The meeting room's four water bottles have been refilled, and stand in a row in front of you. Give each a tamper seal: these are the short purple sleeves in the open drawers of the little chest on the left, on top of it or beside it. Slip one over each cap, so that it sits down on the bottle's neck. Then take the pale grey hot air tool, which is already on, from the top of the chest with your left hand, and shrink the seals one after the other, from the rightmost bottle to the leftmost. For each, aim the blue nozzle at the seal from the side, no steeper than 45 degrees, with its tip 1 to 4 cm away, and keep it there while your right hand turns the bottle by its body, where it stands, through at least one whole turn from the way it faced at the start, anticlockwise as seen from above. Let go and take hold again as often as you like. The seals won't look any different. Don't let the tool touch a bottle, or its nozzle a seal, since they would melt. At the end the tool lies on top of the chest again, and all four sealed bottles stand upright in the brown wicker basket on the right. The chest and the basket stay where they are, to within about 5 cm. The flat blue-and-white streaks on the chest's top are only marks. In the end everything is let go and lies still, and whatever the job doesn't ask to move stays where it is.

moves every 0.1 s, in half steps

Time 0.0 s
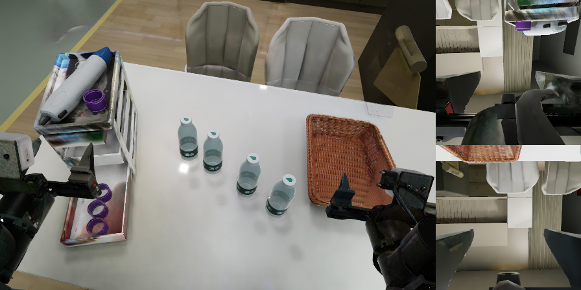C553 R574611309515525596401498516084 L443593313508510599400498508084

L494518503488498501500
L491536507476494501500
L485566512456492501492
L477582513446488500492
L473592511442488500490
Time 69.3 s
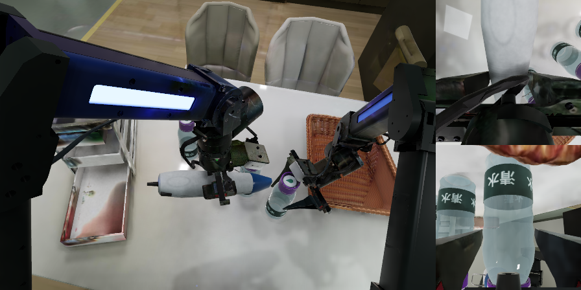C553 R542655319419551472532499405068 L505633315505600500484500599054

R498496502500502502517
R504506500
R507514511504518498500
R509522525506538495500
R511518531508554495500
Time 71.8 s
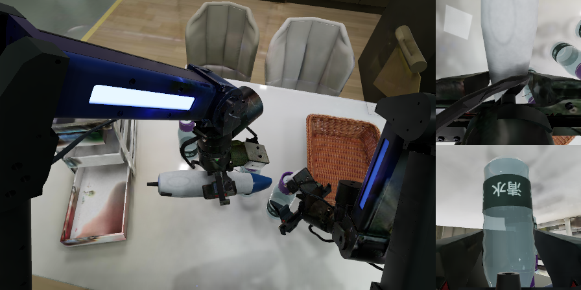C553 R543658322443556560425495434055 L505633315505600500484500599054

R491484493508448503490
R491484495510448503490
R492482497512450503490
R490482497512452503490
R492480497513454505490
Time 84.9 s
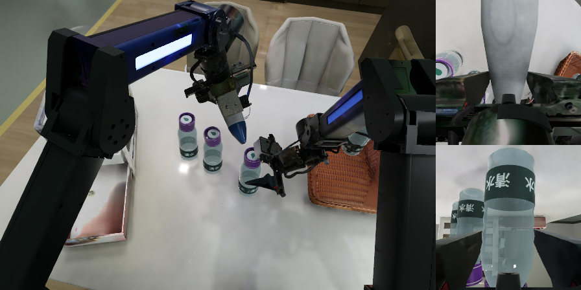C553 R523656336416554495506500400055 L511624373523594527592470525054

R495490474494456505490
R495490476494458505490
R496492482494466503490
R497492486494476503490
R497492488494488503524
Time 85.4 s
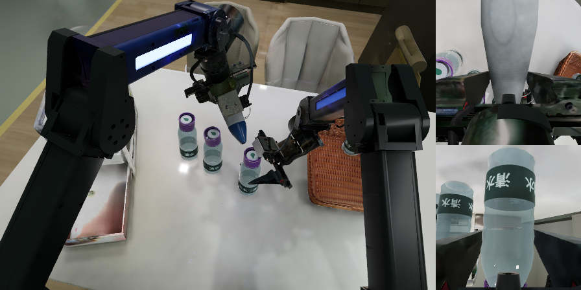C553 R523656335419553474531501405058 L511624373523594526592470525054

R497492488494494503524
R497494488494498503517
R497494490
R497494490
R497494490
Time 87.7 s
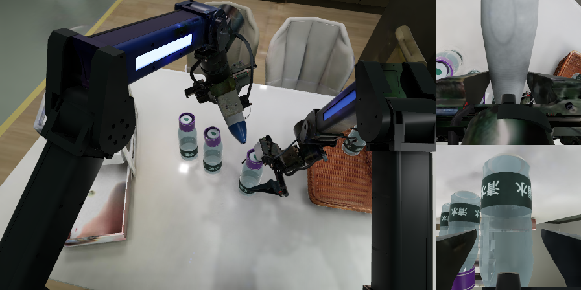C553 R524658335416553492509500400077 L511624373523594526592470525054

R503484528503552506500
R503484526503552506500
R503484526502550504500
R505486528504554502500
R507486527504558502500
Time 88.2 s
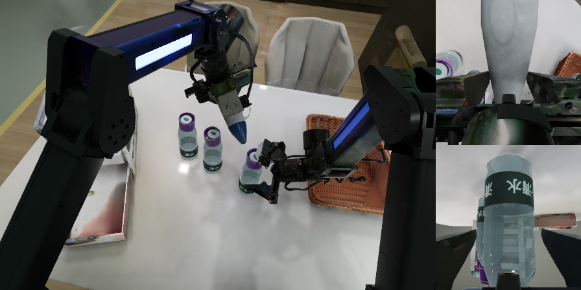C553 R524658337419553526469499405077 L511624373523594526592470525054

R507484529504566504500
R511480531506574503500
R515480529506586503500
R519482526505598506500
R520490518503600506500
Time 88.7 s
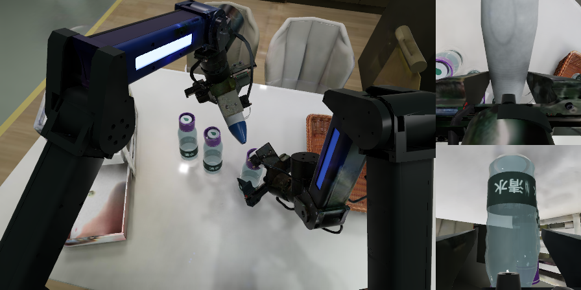C553 R526658340450554568420500440077 L511624373523594526592470525054

R524492514502598504500
R527494507502596502500
R530498501502596500500
R528496497502596500500
R524492495504594498500
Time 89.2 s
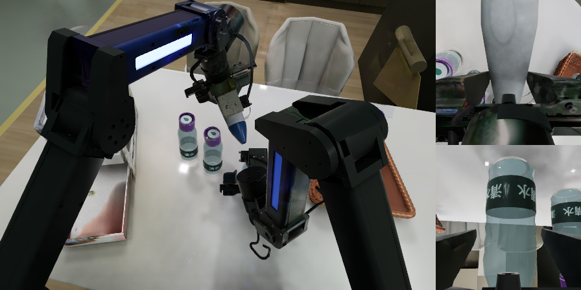C553 R528659341506554584400502506077 L511624373523594526592470525054

R514486500506570499500
R510488499506544501500
R510490501504524502463
R506490501504512502463
R506490501504506500477
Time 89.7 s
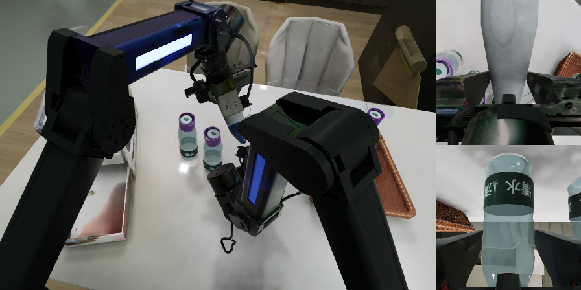C553 R529658341527553580405501531055 L511624373523594526592470525054

R504490504504504500486
R493480507506480501487
R479472510506458501487
R473472511508430501490
R469472509510414503490
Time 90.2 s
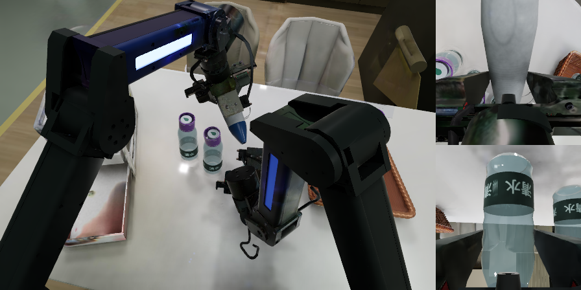C553 R527658340502556583400501502055 L511624373523594526592470525054

R473476507510412503490
R474480501510414503490
R477484494508416503490
R477488490506414503490
R478490486504412504490
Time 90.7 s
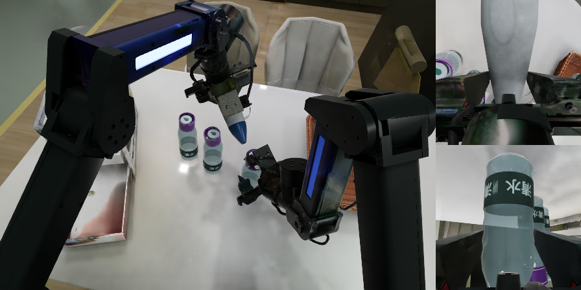C553 R525658339451555568419499442055 L511624373523594526592470525054

R480490480502408504490
R484490478502416504490
R488490479502426504490
R488488481502436504490
R490488481501442506490
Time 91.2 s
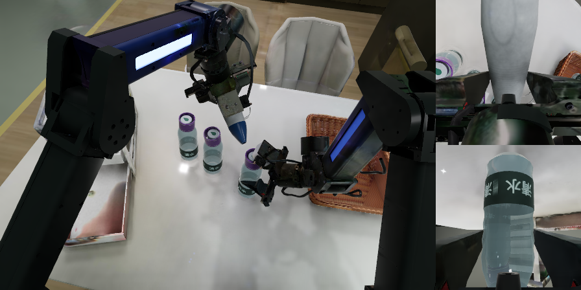C553 R524658337422555531462497408055 L511624373523594526592470525054

R490486481501446506490
R490484481501448508490
R490484479501450510490
R490482479501452510490
R490482479499454510490
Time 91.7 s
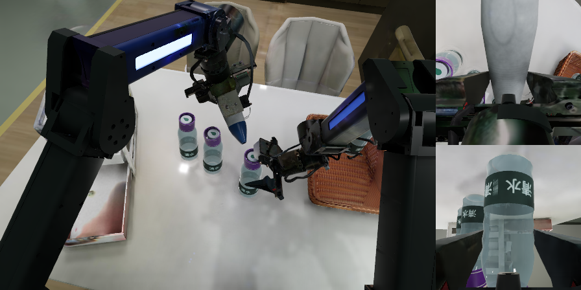C553 R523658335417556500499498400055 L511624373523594526592470525054

R490480481499454510490
R490480483497456512490
R493480487497458510490
R493482493499470508490
R492484497499478508490
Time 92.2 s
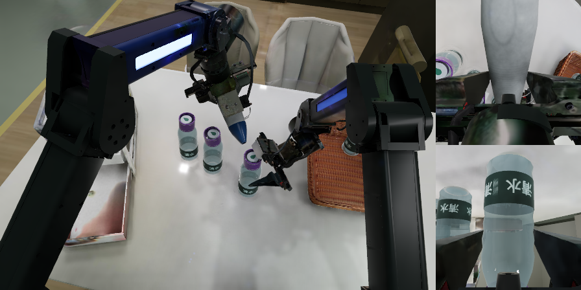C553 R523658334420555475530499405055 L511624373523594526592470525054

R492484497499490508524
R491482495497498506524
R494484497496500504517
R496488498
R498488500
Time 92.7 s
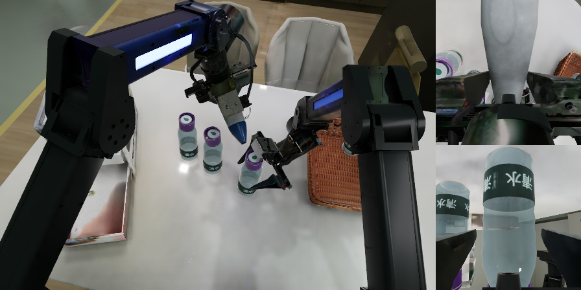C553 R523657334420553472533499406078 L511624373523594526592470525054

R498490498
R498490498
R498492498
R498492498
R498490498
R498492498
R498492496
R498492498
R498492498
R498490498
R501498506498514504500
R503504514500528504500
R504500522502542502500
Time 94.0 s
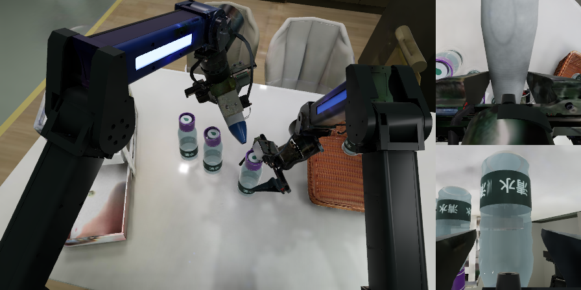C553 R523658334417553480523499403078 L511624373523594526592470525054

R503492526504548502500
R501486528502550504500
R501486526503550506500
R501484526503552506500
R503484526502552504500
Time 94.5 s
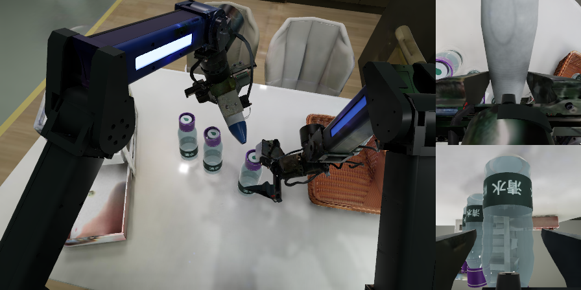C553 R524658336416552512485499401078 L511624373523594526592470525054

R505484528504554502500
R505486526504558502500
R507484527504566504500
R511482531506574503500
R515480531506586503500
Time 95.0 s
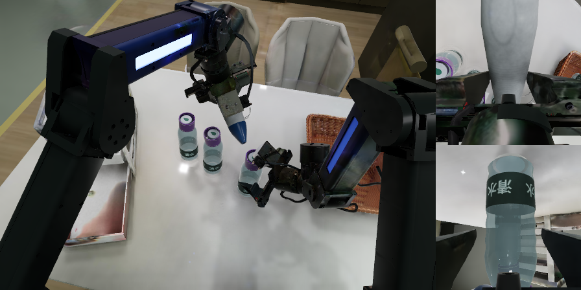C553 R525658339432553551440500420078 L511624373523594526592470525054

R519482526505598506500
R520488518503600506500
R524490514502598504500
R527494507502596502500
R530500499502596500500
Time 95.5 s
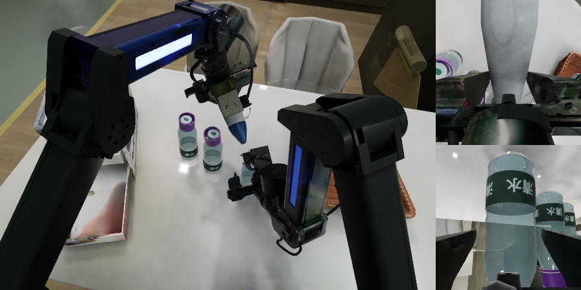C553 R527658340482554582402501479078 L511624373523594526592470525054

R528498497502596500500
R526494495504594498500
R516488500506568499500
R508488499506544501500
R508490501504524502463
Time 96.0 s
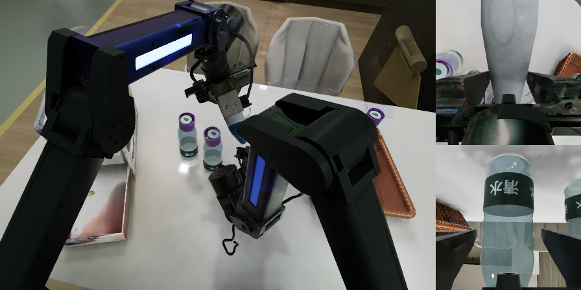C553 R528658340525553581404502528071 L511624373523594526592470525054

R506488501504512502463
R508490501504506500476
R504490502504504500487
R493482507506480501487
R481472510506458501487
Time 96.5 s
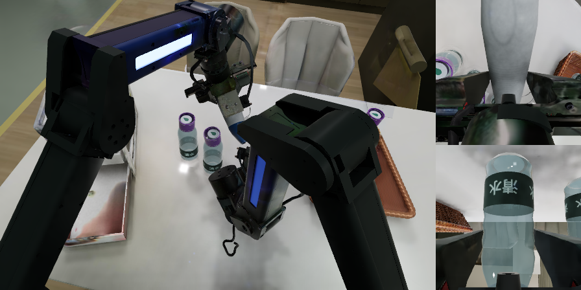C553 R528658340521554582403501524055 L511624373523594526592470525054

R473472511506432501490
R469472509510416501490
R473476507510412503490
R474480501510414503490
R477484494508416503490
